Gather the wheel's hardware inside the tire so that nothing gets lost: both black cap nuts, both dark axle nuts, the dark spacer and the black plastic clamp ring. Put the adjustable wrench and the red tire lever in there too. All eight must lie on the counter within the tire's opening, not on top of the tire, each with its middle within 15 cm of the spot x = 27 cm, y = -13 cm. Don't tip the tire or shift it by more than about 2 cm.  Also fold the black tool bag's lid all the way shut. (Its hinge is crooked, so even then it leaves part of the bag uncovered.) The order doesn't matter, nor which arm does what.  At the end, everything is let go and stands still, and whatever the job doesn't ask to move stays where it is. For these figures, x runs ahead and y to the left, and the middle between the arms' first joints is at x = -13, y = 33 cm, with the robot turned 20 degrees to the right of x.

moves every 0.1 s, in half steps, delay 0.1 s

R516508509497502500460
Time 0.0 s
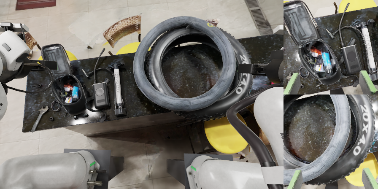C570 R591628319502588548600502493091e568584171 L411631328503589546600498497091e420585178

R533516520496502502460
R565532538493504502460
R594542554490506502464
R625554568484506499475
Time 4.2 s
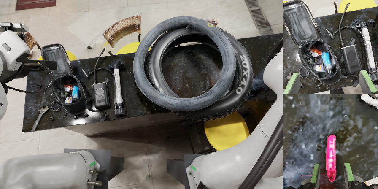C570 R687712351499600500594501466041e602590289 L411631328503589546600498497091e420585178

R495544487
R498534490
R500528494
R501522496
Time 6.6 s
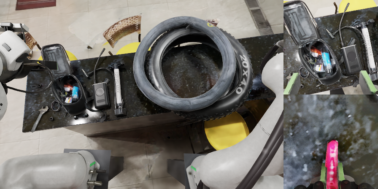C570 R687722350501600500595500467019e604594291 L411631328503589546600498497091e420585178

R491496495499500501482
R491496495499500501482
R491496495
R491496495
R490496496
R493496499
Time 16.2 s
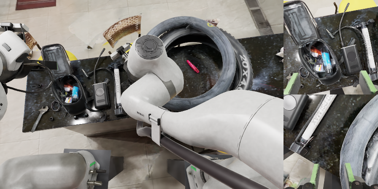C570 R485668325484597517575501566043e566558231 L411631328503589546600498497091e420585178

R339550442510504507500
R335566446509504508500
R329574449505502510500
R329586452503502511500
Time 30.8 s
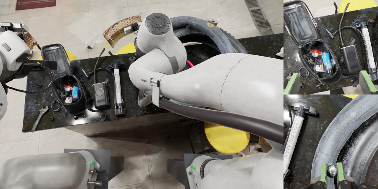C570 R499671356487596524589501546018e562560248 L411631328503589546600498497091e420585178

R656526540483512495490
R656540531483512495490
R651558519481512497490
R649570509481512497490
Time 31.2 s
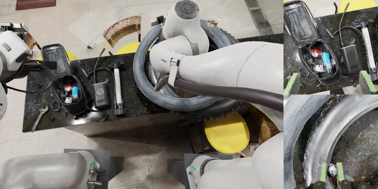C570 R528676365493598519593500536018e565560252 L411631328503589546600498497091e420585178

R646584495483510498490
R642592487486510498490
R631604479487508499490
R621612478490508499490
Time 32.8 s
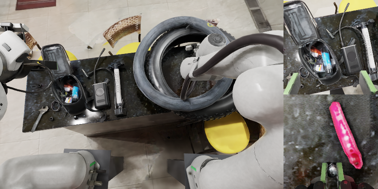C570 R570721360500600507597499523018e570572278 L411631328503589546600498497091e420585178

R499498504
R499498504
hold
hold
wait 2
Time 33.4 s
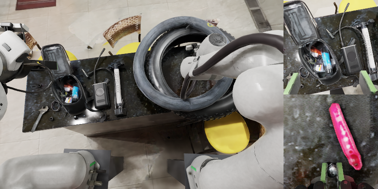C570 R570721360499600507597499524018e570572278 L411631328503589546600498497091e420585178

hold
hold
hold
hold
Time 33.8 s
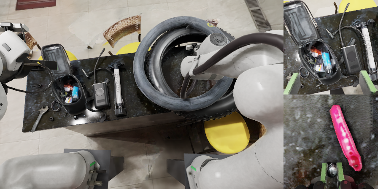C570 R570721361498600507597500525018e571572278 L411631328503589546600498497091e420585178

hold
hold
R501500499499500499523
R501500499499500499523
R501500499499500499523
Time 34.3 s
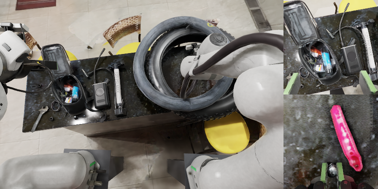C570 R569721361498600507597500525023e571572278 L411631328503589546600498497091e420585178

R501500499499500499514
hold
hold
hold
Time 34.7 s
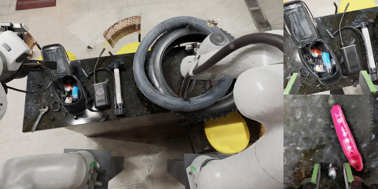C570 R569721361498600507597500525041e571572278 L411631328503589546600498497091e420585178

hold
hold
hold
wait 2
R499478499500498500500
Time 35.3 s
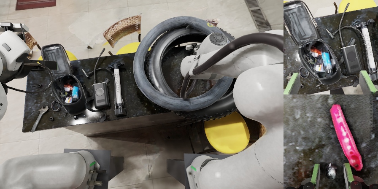C570 R570721361498600507597500525041e571572278 L411631328503589546600498497091e420585178

R499456499500494500500
R497414497499486499500
R494374495497478500500
R493336490496470499500
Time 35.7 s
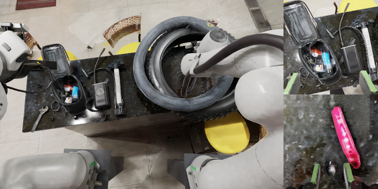C570 R569716361499600505596500528041e571570275 L411631328503589546600498497091e420585178

R488312486496464499500
R472306477496458499500
R458310469496454499500
R435334459497448497500
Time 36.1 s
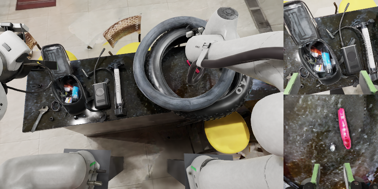C570 R567691361499600501590500543041e571563260 L411631328503589546600498497091e420585178

R416356453499442499500
R399392448499434499500
R390418445500428500500
R377446442500424500500
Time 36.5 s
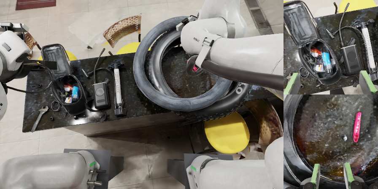C570 R555670356500600500574500567041e570559246 L411631328503589546600498497091e420585178

R367464438501424501500
R354484431500422503500
R347498425500422503500
R341512419500424503500
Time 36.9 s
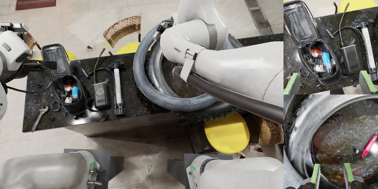C570 R534664348502600499544500590041e568558241 L411631328503589546600498497091e420585178

R339518418500424506500
R341524419500424506500
R340530423500424508500
R340538429500426508500
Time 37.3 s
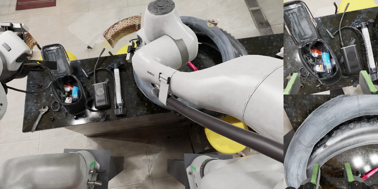C570 R510666336503600499507500600041e564558239 L411631328503589546600498497091e420585178

R339546433499426507500
R342550439499426507500
R343552443499426507500
R346554449499426507500
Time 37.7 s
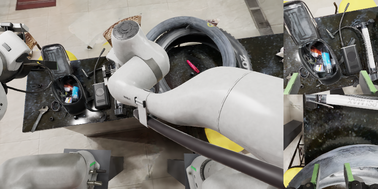C570 R487671324503600500471501596041e560559242 L411631328503589546600498497091e420585178

R348558450500428506500
R346562451500428506500
R345564450499428504500
R346568449497426506500
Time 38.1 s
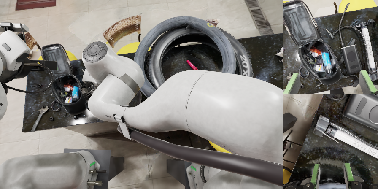C570 R464680313503600501436501577041e551563251 L411631328503589546600498497091e420585178

R343570449497426506500
R345572450496426507500
R342570450496424507500
R348566456496436507500
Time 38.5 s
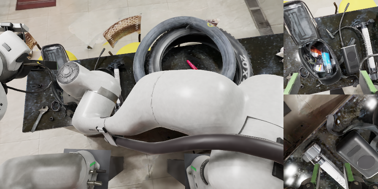C570 R447689305503600502415502552041e542569259 L411631328503589546600498497091e420585178

R351560458496448507500
R357556464497464506500
R360550466496476504500
R367552473497482503500
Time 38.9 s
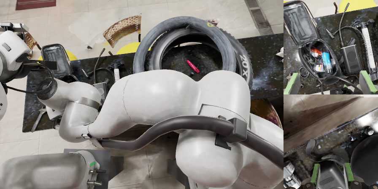C570 R428697298502600502405501530041e530578266 L411631328503589546600498497091e420585178

R373552481497486503500
R398556496501492501500
R420556505506496500500
R441550511508498500500
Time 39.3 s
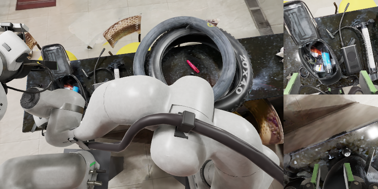C570 R413705295502600503403501523041e519589268 L411631328503589546600498497091e420585178

R455542510507500501500
R466528507
R472518504504500501500
R479508502
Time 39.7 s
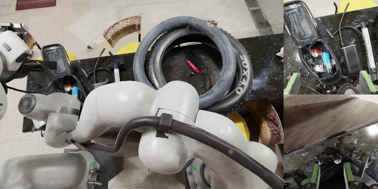C570 R409711297503600508402501522041e514596269 L411631328503589546600498497091e420585178

R482504499
R486502495
R487500493
R487500493
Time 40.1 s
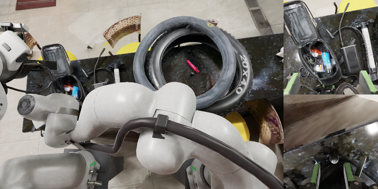C570 R408712298503600509402501522041e512597268 L411631328503589546600498497091e420585178

R487500493
R490500493
R494502495
R496502496
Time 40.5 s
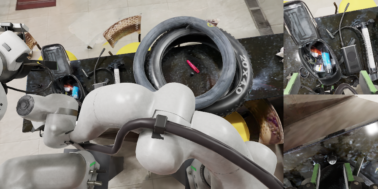C570 R406712298503600509402501522041e512598268 L411631328503589546600498497091e420585178

hold
hold
hold
hold
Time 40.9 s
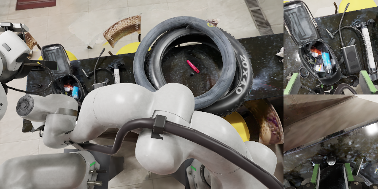C570 R406712298503600509402500522041e512599268 L411631328503589546600498497091e420585178

R500506497
R501514499
R500528500
R500538503499498501500
R499532504
R496532507
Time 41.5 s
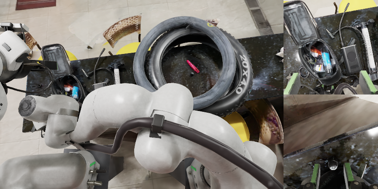C570 R407715297503600508402501522041e511600269 L411631328503589546600498497091e420585178

R496528510
R496524510
R496518510
R496518510503496503500
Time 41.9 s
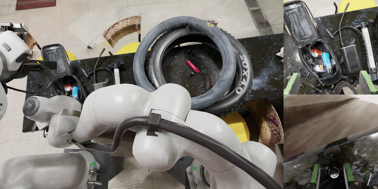C570 R407720297503600507403502522041e510602270 L411631328503589546600498497091e420585178

R496518510503494503500
R496518510503494503500
R496516510503494503500
R496514510503494503500
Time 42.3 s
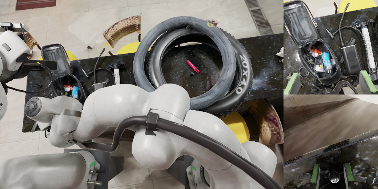C570 R407722297503600507402502522041e510603270 L411631328503589546600498497091e420585178

R496510510503494503500
R496506510503496503500
R495502509503496503500
R496502510503496503500
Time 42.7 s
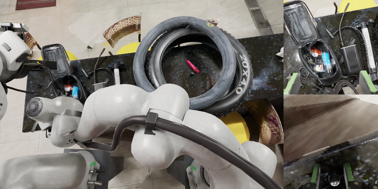C570 R407723297503600507402501522041e510604270 L411631328503589546600498497091e420585178

R495502509503496503500
R496502510503496503500
R497502506
R499502504
hold
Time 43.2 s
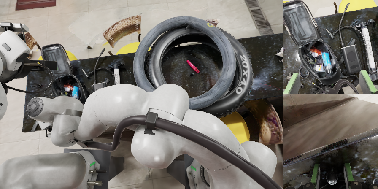C570 R406723298502600508402500521041e510604270 L411631328503589546600498497091e420585178

hold
hold
hold
hold
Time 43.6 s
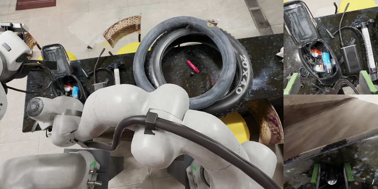C570 R406723298502600508402500520041e510604270 L411631328503589546600498497091e420585178

R503502500500500500460
R501502501500500500460
R503498500500500500462
R507496498499500499473
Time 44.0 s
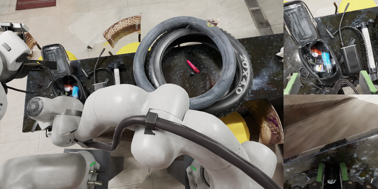C570 R406723298501600508402500520023e510604270 L411631328503589546600498497091e420585178

R508496497499500499482
R508496497499500499482
R507496495499500499482
R507496495
R508496497
R508496497
R508496497
R507486493
R508478488496500499490
R511460483492500500490
R513440477487500502490
R521408474486502501490
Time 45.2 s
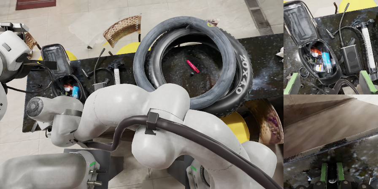C570 R406721298501600508402499519018e511602270 L411631328503589546600498497091e420585178

R531382472486502501490
R567376483487504499490
R600380494490506499490
R636398514494510497490
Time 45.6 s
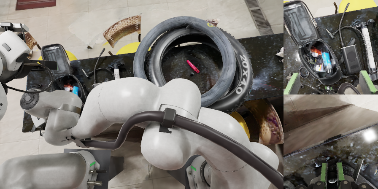C570 R409708296499600502402498521018e517594270 L411631328503589546600498497091e420585178

R660414530496512496490
R663424535497528497490
R656428540497542500490
R649426542500556503490
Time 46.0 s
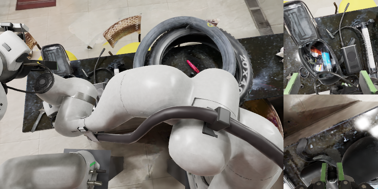C570 R431695304502600500405502530018e530580268 L411630328503588547600498497091e420585178

R500500500500500500490
R500500500500500500490
R483504492
R483502495
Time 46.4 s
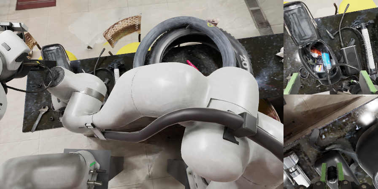C570 R435695305502600499406502533018e534576267 L411630328503588547600498497091e420584178

R484498499
R485496502
R485496502
R485496502
R483496501
R486498501
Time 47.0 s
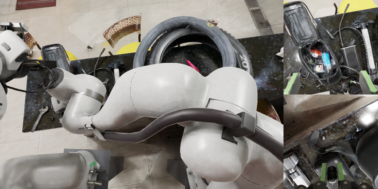C570 R435695304502600500405502532018e534576267 L411630328503588547600498497091e420584178

R489500500
R493500502
hold
hold
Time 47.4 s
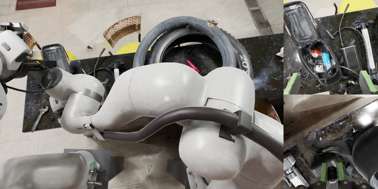C570 R433695304501600500405501531018e533577268 L411630328503588547600498497091e420584178

hold
R504500498
R504500498
R521500498500504500490
R538500497500508500490
R575496498500516500490
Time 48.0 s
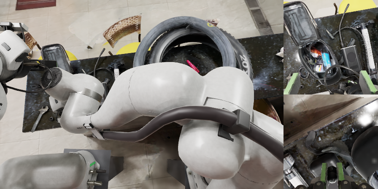C570 R433695305501600499405502532018e534577268 L411630328503588547600498497091e420584178

R605490501500522503490
R631470514502538504490
R647450523502552504490
R650428537503564503490
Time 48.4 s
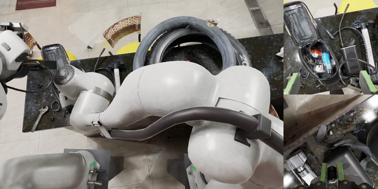C570 R444695307502600498409503542018e539573265 L411630328503588547600498497091e420584178

R648414549504570504490
R645410557504574504490
R647412559504576501490
R648420557503578500490
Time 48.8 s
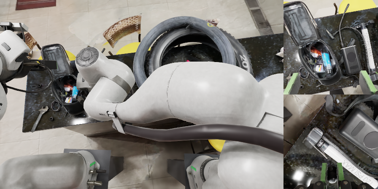C570 R462685317500600499428501570018e549565257 L411630328503588547600498497091e420584178

R645426555500578500490
R645434552499578501490
R644440550500578503490
R644448550500578503490
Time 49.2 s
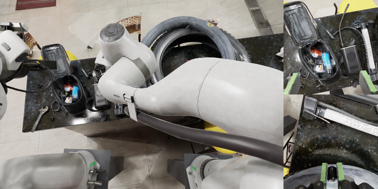C570 R482674329501600500459501591018e557561249 L411630328503588547600498497091e420584178

R642452549500578503490
R644460548500578503490
R642464546500578503490
R642472546499578504490
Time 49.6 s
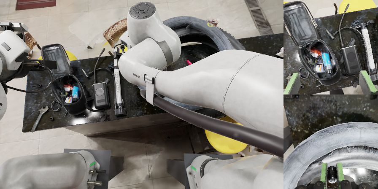C570 R505667342502600501501499600018e562559245 L411630328503588547600498497091e420584178

R642476546499576504490
R642482546499576504490
R639486546499578504490
R632496545499578504490
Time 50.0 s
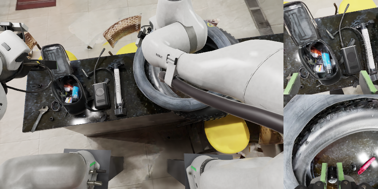C570 R524665350502600501533499594018e565559245 L411630328503588547600498497091e420584178

R627504545499576504490
R614520545499576504490
R602534545500576503490
R593558547500572503490
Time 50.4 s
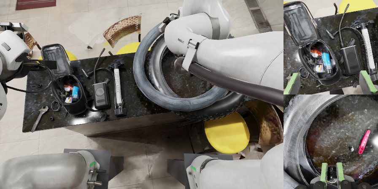C570 R543666357501600500566499575018e568559247 L411630328503588547600498497091e420584178

R589578551501568501490
R581612547501556501490
R576638545501548501490
R558662534500538500490
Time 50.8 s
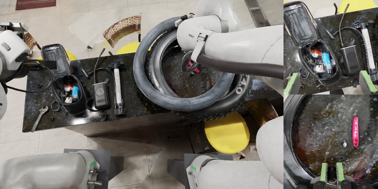C570 R556677363500600500586500551018e569562256 L411630328503588547600498497091e420584178

R542676522500534500490
R526670510501528499490
R517658505503526500490
R514626502503520500490
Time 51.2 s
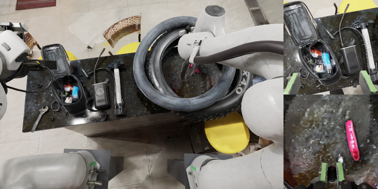C570 R562706367500600499594501535018e570569273 L411630328503588547600498497091e420584178

R513600501503516500490
R511566502503510500490
R510544504504506498490
R512526505503506497490
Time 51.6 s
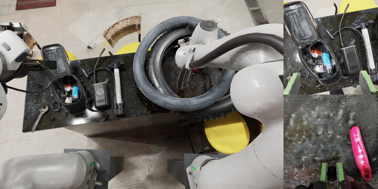C570 R562718366499600498595501531018e570574281 L411630328503588547600498497091e420584178

R512516505503504497490
R512510505
R509508505
R510506504
